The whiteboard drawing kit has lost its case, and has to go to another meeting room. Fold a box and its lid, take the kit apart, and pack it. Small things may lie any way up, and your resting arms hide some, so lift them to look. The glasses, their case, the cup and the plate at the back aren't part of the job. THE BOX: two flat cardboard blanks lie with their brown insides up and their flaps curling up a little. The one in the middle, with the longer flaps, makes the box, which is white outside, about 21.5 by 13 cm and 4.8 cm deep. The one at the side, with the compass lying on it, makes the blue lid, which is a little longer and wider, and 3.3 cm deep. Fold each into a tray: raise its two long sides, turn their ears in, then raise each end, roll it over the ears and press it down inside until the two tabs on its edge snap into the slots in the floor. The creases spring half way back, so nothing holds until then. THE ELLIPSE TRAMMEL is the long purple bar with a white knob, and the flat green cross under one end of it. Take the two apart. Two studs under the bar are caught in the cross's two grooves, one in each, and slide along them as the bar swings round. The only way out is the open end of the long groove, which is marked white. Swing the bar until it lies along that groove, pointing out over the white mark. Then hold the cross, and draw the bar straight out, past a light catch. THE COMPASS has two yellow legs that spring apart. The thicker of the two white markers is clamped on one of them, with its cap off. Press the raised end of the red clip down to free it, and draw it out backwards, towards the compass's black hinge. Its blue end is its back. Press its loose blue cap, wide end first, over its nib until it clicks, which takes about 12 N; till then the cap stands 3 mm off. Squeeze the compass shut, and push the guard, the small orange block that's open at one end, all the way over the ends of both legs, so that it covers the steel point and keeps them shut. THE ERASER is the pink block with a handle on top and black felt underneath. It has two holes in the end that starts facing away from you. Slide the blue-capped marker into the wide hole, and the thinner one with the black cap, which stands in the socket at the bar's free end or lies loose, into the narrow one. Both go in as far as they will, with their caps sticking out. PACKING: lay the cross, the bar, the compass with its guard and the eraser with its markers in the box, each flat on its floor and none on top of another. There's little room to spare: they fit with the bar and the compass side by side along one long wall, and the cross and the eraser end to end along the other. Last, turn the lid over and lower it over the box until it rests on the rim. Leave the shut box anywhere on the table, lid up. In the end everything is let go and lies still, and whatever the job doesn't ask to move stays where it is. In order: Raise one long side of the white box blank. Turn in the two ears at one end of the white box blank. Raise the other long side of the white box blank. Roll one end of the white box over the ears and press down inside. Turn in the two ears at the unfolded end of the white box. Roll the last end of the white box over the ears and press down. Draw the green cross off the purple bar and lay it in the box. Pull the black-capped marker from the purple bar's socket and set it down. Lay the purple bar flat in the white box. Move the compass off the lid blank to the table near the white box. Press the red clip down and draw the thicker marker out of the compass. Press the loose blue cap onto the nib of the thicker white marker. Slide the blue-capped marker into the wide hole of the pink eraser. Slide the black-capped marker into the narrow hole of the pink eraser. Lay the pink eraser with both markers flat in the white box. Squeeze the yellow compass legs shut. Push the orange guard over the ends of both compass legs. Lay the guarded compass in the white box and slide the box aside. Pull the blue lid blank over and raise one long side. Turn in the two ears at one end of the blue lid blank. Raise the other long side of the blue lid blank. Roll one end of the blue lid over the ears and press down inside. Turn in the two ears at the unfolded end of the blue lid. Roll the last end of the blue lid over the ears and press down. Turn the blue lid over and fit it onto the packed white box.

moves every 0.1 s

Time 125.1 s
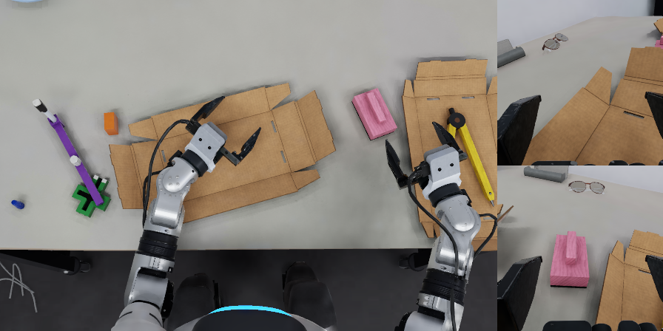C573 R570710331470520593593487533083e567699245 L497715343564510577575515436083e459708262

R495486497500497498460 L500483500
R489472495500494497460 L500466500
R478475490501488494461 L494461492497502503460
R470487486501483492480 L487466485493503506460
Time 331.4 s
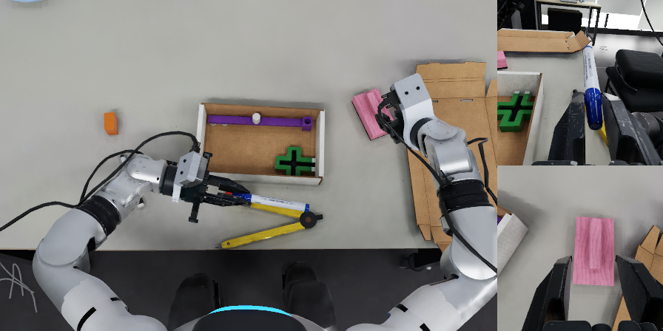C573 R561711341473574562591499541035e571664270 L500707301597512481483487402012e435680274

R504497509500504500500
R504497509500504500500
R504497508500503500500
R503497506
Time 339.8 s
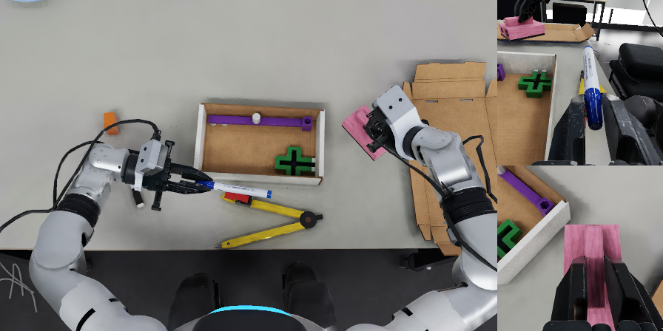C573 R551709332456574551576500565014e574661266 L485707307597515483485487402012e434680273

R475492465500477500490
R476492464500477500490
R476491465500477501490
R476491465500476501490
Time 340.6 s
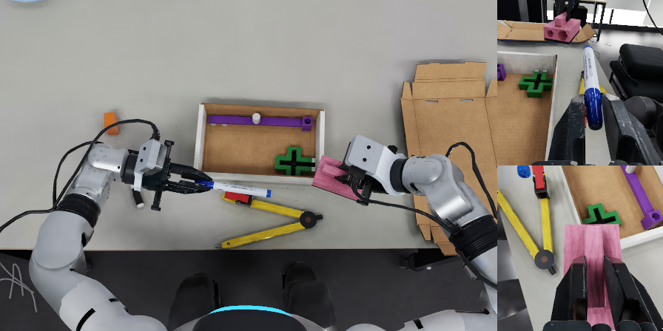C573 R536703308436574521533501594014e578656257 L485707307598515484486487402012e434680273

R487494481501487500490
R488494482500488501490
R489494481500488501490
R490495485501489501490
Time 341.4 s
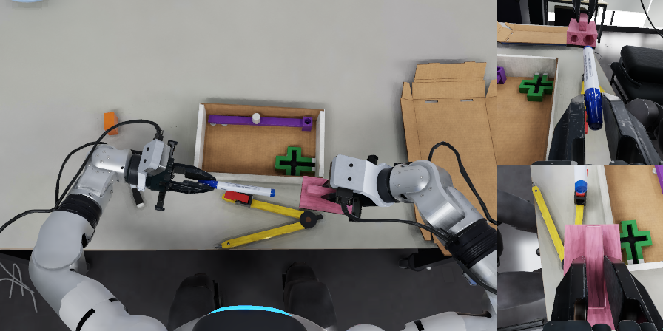C573 R530701301434574510516501599014e578655256 L486706307598514485486488402012e434680273

R488498501 L509502497
R489498501 L509502498
R491498500e500506504 L507502498
R494498500e500506502 L504501498
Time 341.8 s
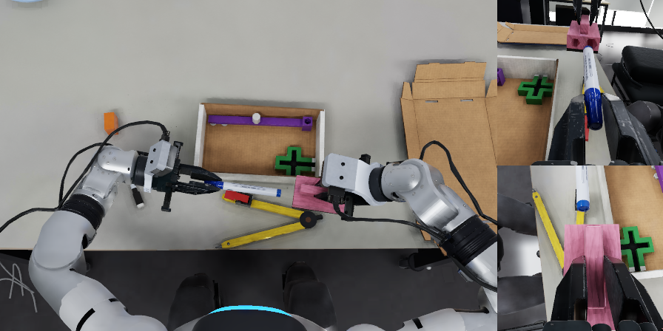C573 R527701301433574509516502599014e578655258 L489707307598514485487487402012e434680273

R496497501 L502501498
R497497501 L501501499
R498499500
R498499499
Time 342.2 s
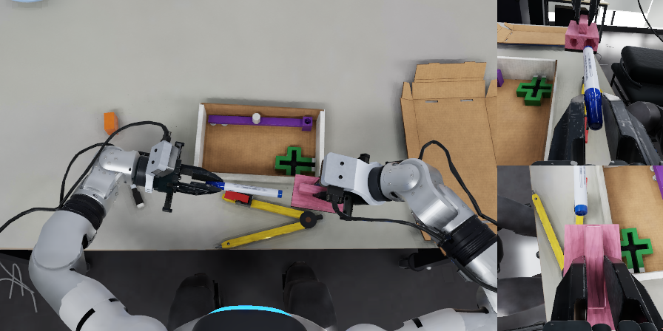C573 R527701302433574510516501599014e578656258 L489706306598514485487487402012e434680273

R498499500
R498499500
R498499500
R498499500
R498499500
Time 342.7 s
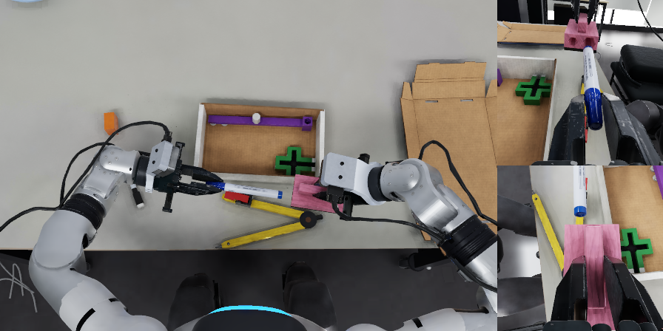C573 R527701302433574510516501599014e578656258 L489707306598515484486487402012e434679273

R498500500
R498499500
R498499500
R498499500
R498499500
R498499500
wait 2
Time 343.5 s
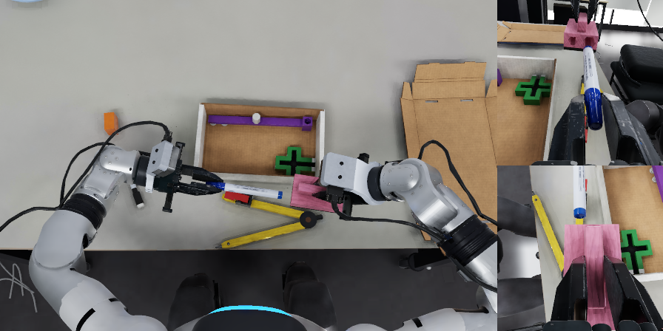C573 R526700302433573510516501599014e578656258 L489707306598515484486487402012e434679273

hold
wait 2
L503499499500501499490
L505498499500501497490
L506498499
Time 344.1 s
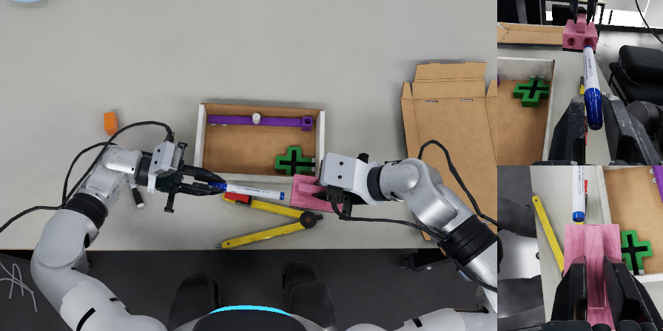C573 R526700302433573510516501599014e578656258 L490707306598514483485487402012e434680274

L506498500
L503498500
L502498500
hold
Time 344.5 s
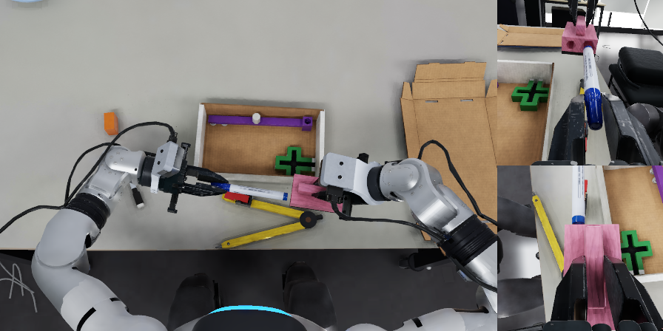C573 R526700302433573510516501599014e578656258 L491707306598513483485487402012e435680274

hold
hold
L501498500
L502497500
L504498500
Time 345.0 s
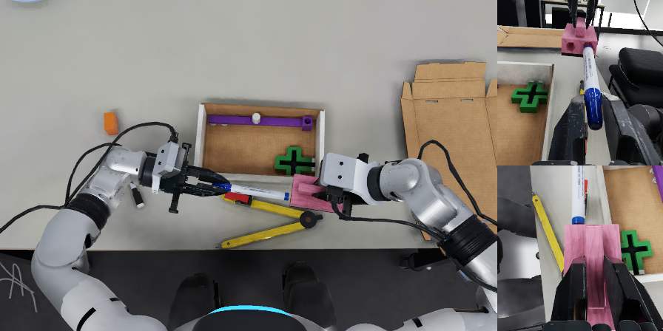C573 R526700302433573510516501599014e578656258 L492706305598513483485487402012e435680274

L505499500
L507499499
L508499498
L508500498
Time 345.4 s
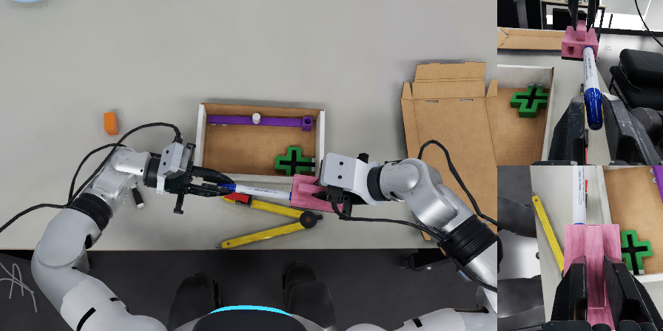C573 R526700302433573510516501599014e578656258 L494706305598512484485487402012e435680274

L508500498
L505500499
L503500499
hold
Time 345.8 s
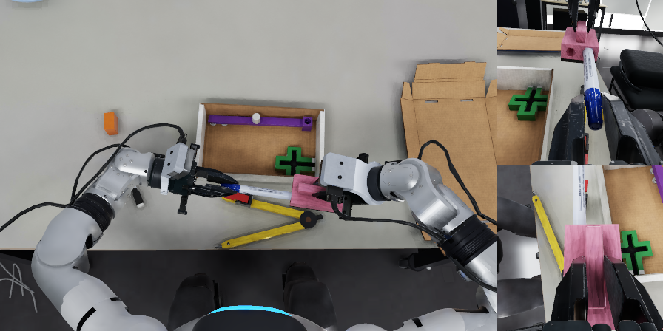C573 R526700302433573510516501599014e578656258 L496706305598512484485487402012e435680274

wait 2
L510500498
L519500497
L525500495
L526500495
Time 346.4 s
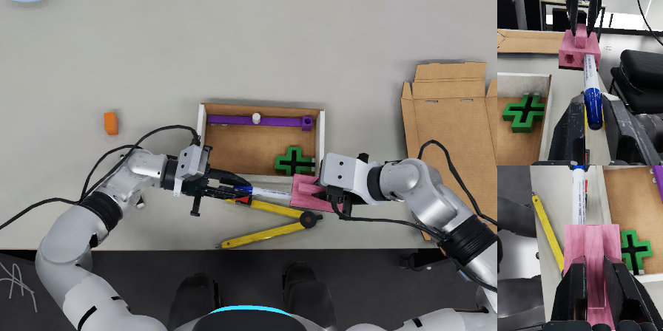C573 R526700302433573510516501599014e578656258 L502706304598513484485488402012e436680275

L526500495
L525500495
L517500496
L514500496
